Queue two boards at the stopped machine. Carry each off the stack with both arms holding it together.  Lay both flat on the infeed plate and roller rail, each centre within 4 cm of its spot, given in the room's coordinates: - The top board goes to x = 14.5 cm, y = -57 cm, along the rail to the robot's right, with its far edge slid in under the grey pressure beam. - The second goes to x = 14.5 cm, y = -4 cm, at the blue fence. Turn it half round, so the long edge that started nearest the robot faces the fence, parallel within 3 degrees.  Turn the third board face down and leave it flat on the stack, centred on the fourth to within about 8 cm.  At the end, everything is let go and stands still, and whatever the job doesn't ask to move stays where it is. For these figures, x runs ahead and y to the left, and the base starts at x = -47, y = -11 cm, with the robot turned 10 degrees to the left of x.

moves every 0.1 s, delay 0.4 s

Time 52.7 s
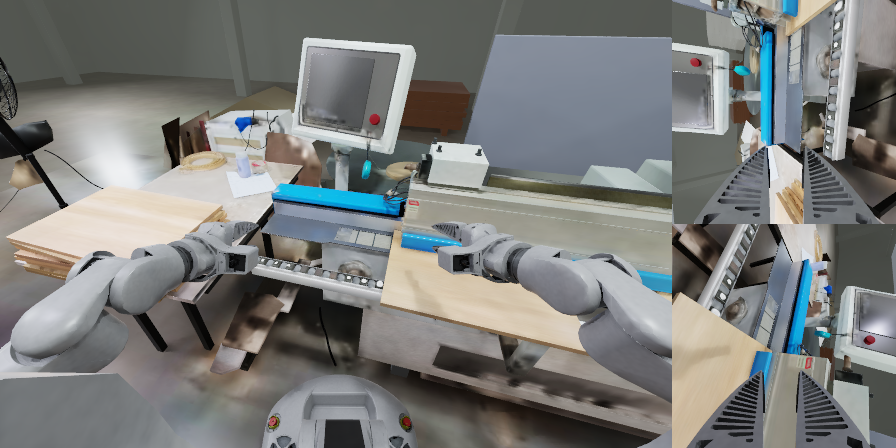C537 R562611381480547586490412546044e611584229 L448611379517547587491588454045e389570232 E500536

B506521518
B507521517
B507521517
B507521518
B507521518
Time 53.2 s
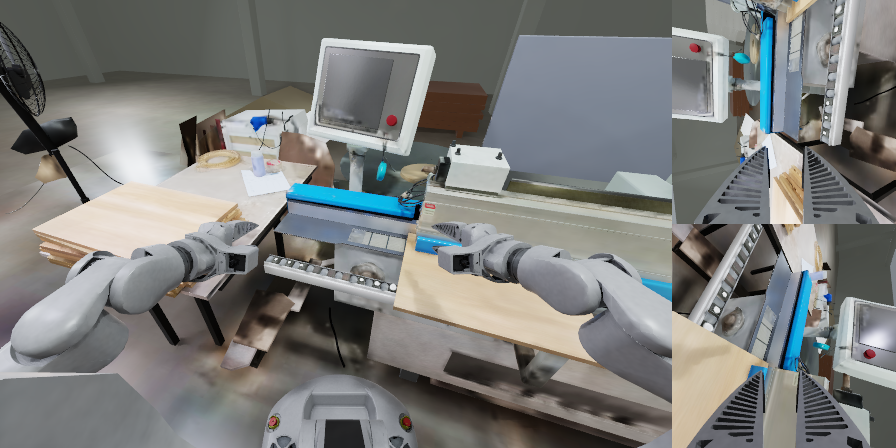C536 R560607384481547586490412546044e608580232 L446607383518547587491588454045e386567237 E500536

B507521518
B507521518
B507521518
B507521518
B506521518
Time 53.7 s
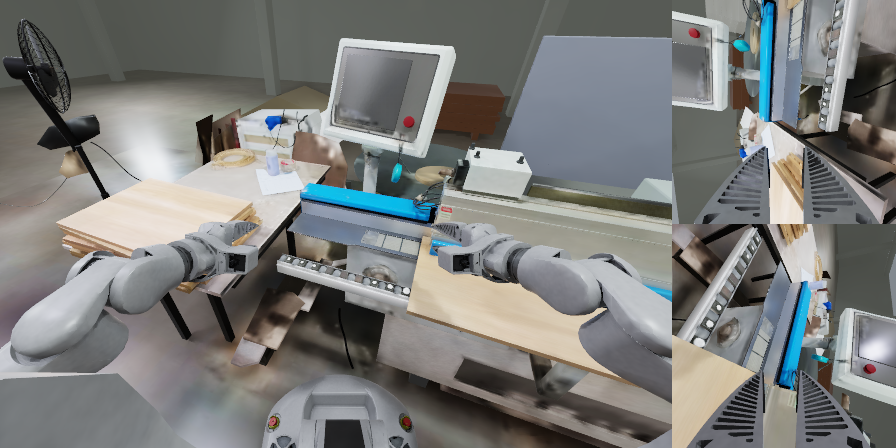C536 R563609387481547586490412546044e612582235 L449609386517547587491588454045e390568239 E500536

B506521518
B506521517
B507521517
B507521518
B507521518
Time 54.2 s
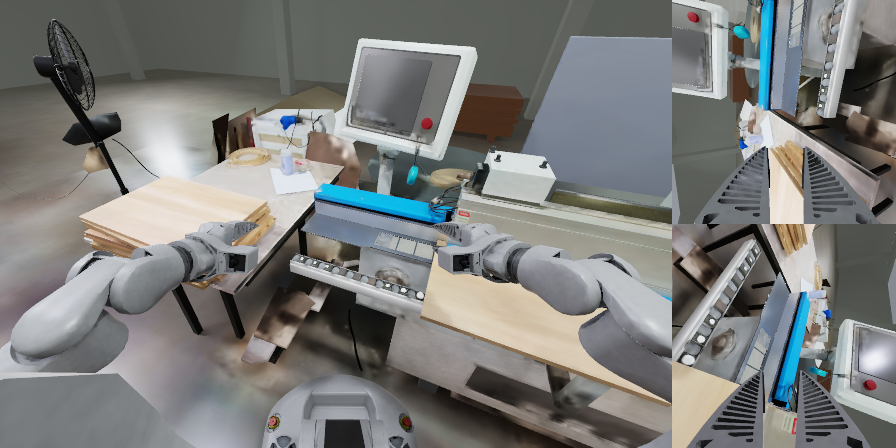C536 R560608385481547586491412546044e608581233 L446607385518547586490588454045e386567238 E500536

B507521518
B507521518
B507521518
B507521518
B506521518
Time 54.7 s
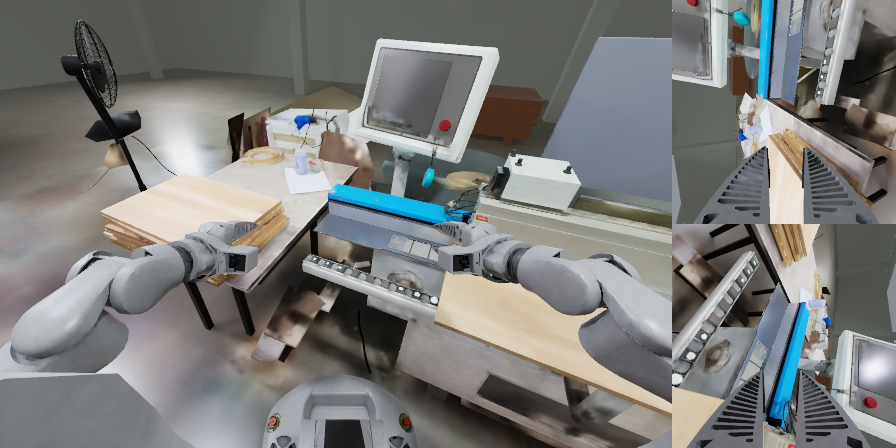C536 R566610381481547586490412546044e614583229 L451610380518547587491588454045e392570233 E500536

B506521518
B506521518
B506521518
B506521518
B505521517
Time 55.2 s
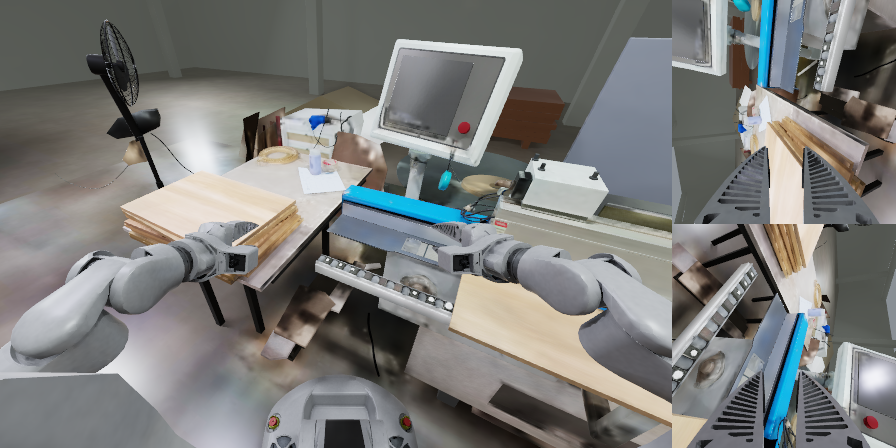C536 R564612385481547586490412546044e612585232 L449612384518547587491588454045e390571237 E500536

B505521518
B505521518
B504521518
B504522518
B504522518
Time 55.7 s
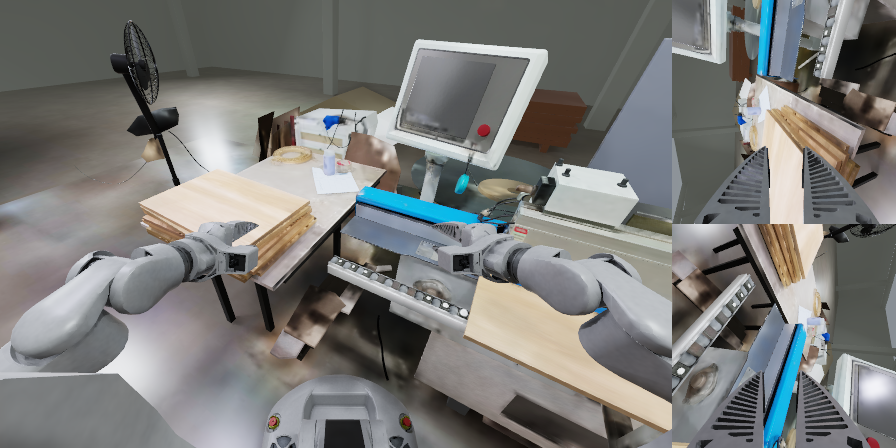C536 R563607385481547586490412546044e611580233 L449607384518547587491588454045e390566237 E500536

B504522518
B505522518
B505522518
B505522517
B504522518
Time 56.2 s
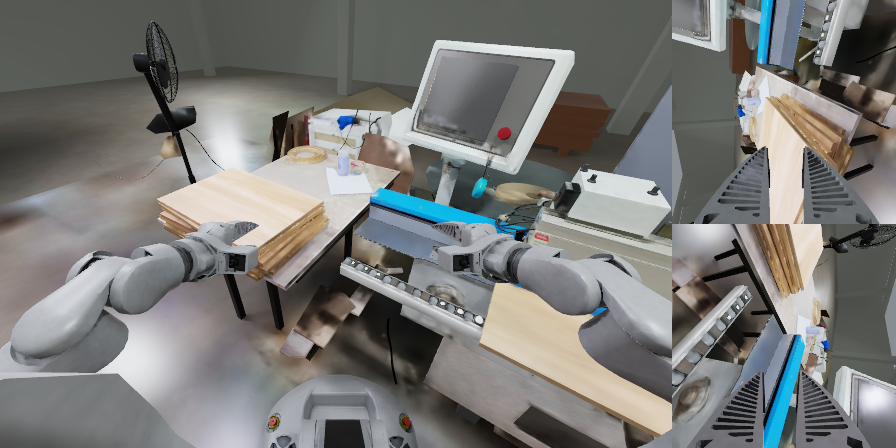C537 R562608383482547586491412546044e609581231 L448607383518547586490588454045e387567237 E500536

B504522518
B504522518
B504521518
B505521518
B505521517
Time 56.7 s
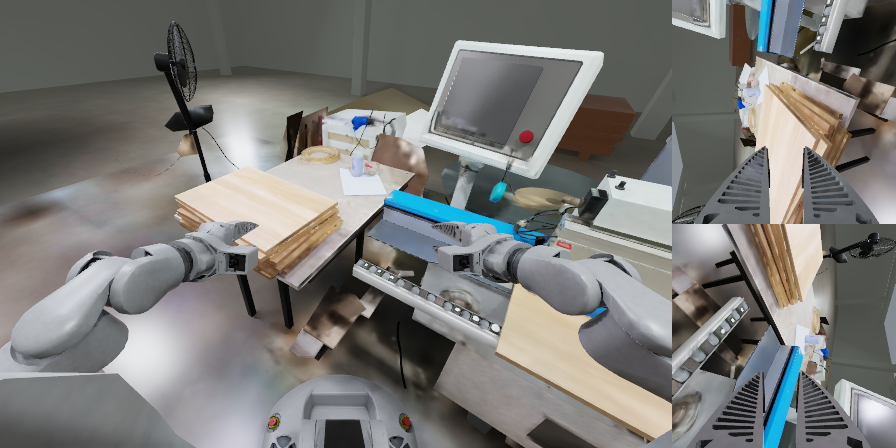C535 R559603384482547586491412546044e606576232 L445602385518547586490588454045e384562238 E500536

B505522518
B504522518
B504522518
B504522518
B505522518
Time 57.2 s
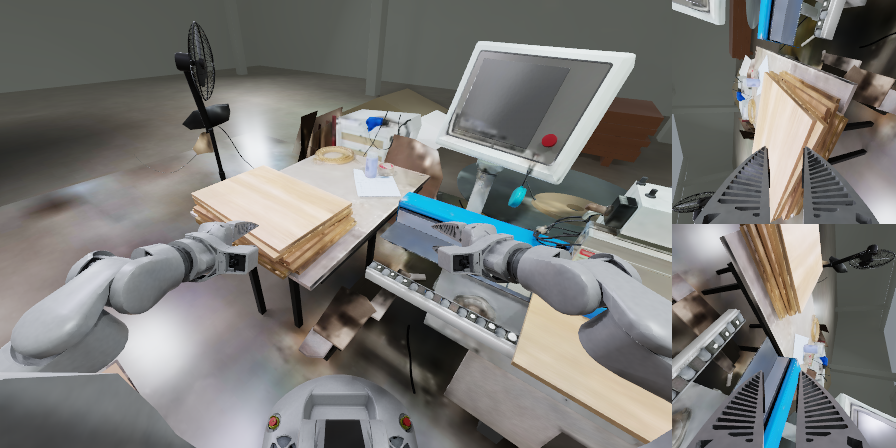C537 R562612380480547586490412546044e611585228 L448611379517547587491588454045e389571231 E500536

B505522518
B505522518
B505522518
B504522517
B504522518
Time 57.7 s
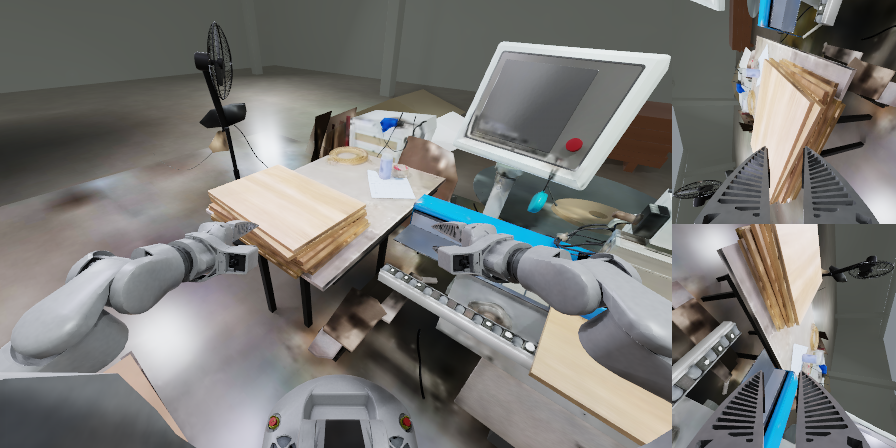C536 R562607385481547586490412546044e610580232 L448606384518547586491588454045e388566237 E500536

B504522518
B505522518
B505522518
B505522518
B505521518
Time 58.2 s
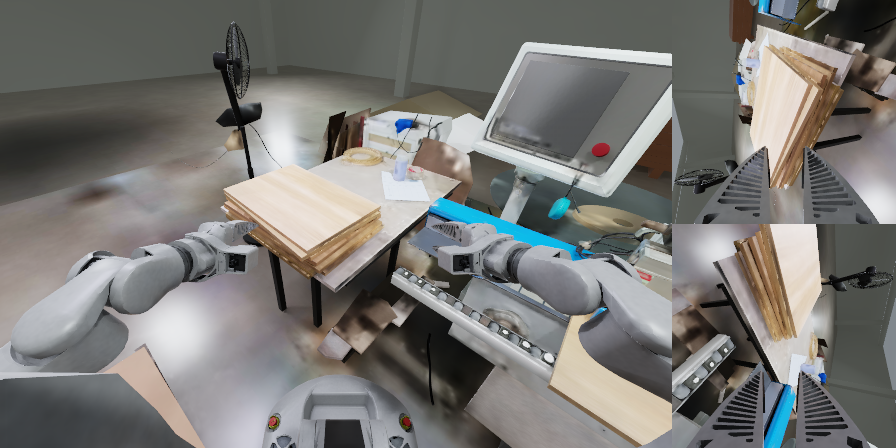C536 R564609382481547586490412546044e612582230 L450608382518547587491588454045e390568235 E500536

B505521518
B505521517
B505522518
B505522518
B505522518
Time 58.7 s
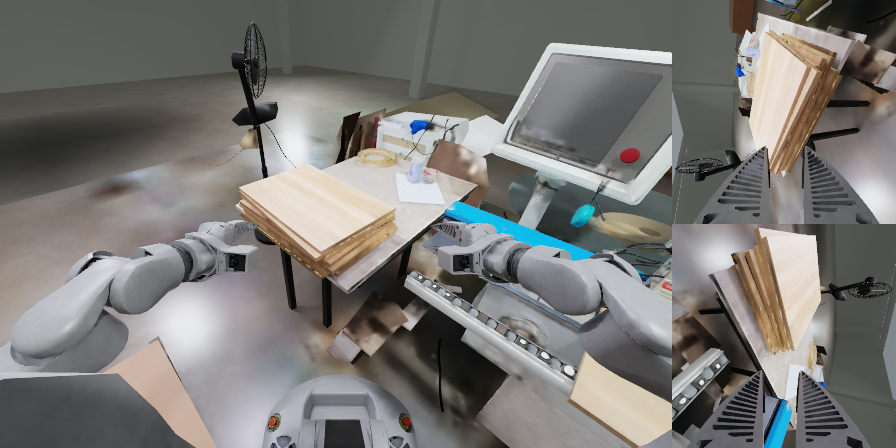C536 R559607382481547586490412546044e607579230 L445606381517547587491588454045e386566234 E500536

B505522518
B505522518
B504522518
B503517512
B502512507
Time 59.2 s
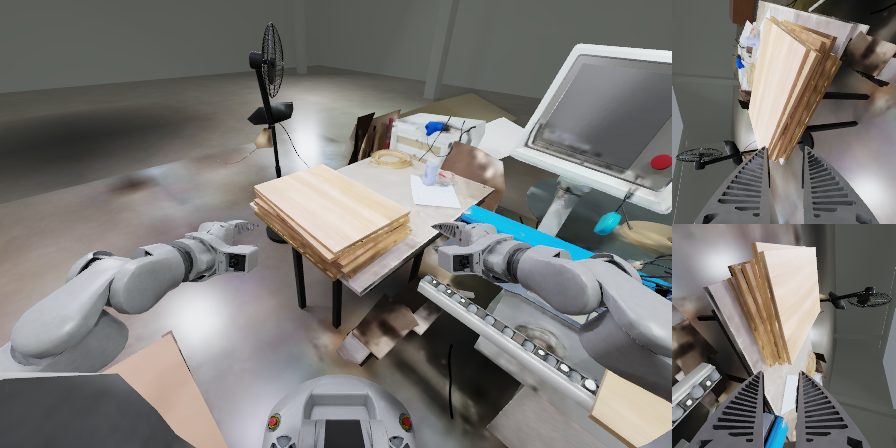C536 R562606384480547586490412546044e611579232 L448606382517547587491588454045e390565235 E500536

B501508503
hold
hold
hold
hold
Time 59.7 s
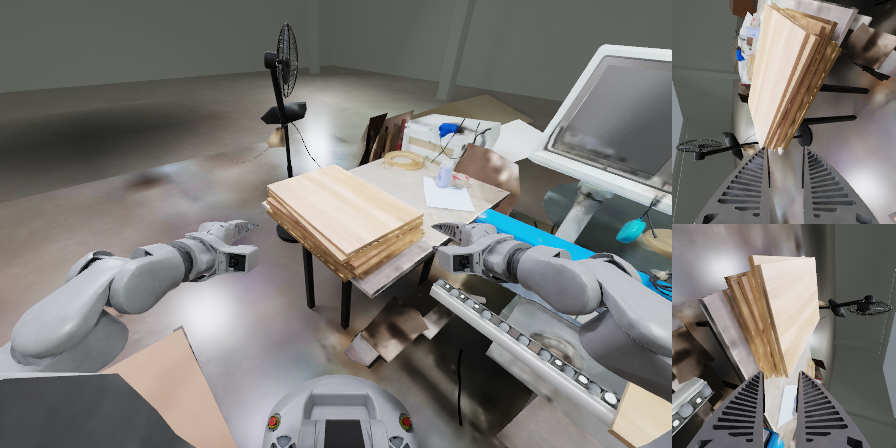C536 R563606382481547586491412546044e610579231 L449605382518547586490588454045e389565235 E500536

R496502514499499500500 L509501496500501499500
R491503528 L518502493501503499500
R491500537499499499500 L522502491502503500500
R495495527 L514501494
R496494529 L514500495501502499500
R492501532499499500500 L518501493
R493498539 L522502491501503500500
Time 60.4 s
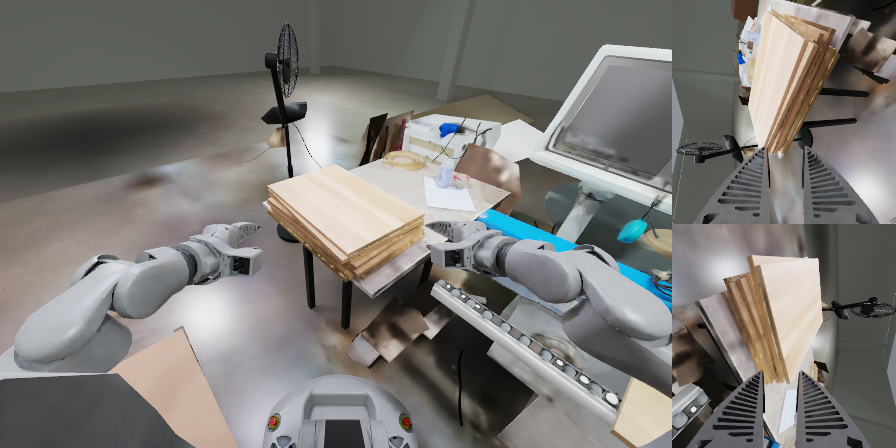C536 R560609389480550585489413548044e609581239 L455606380521546586489589455045e389566235 E500536

R494495527 L513499495
R492497526500499500500 L513499496502502500500
R490502531 L519500494502503500500
R490498538499498500500 L522501492502503499500
R493496526 L515499495
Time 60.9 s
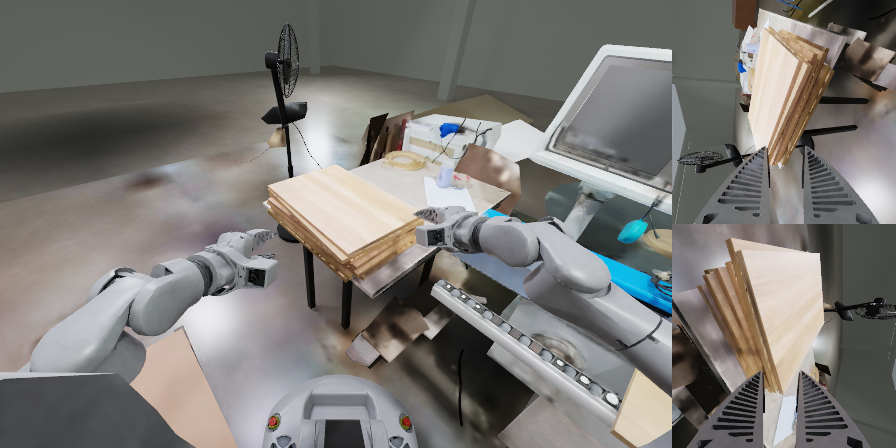C536 R557609404480550584489413549044e605584255 L462607376524545586489589456045e391568235 E500536

R492496526 L514499495501502499500
R487503530499499500500 L518499494501503500500
R487501537499499500500 L522499493502503500500
R493496526 L514498496
R493497526500499499500 L513498496502501499500
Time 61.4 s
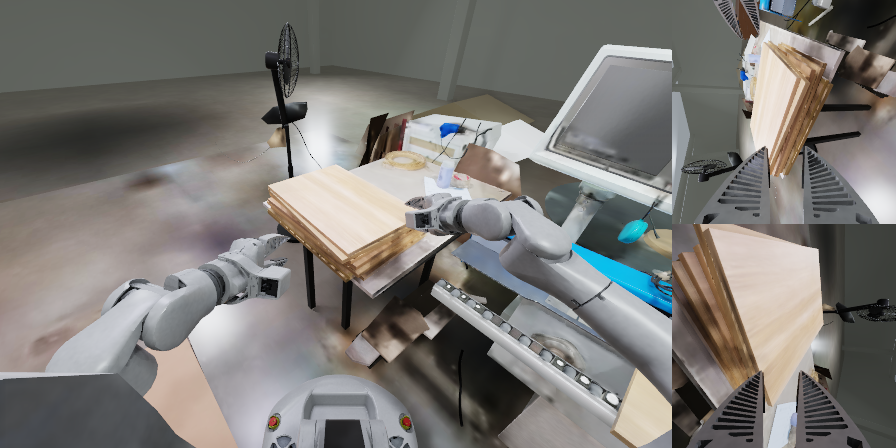C536 R554611419478552582487415551044e602584271 L472609374527544586488590458045e395570236 E500536

R489502530499498499500 L518499495502502499500
R488499537 L522499493502503499500e503504504
R491496526 L514498497e501502504
R490498525499499500500 L513498497502502500500
R489501531 L517499495502502500500
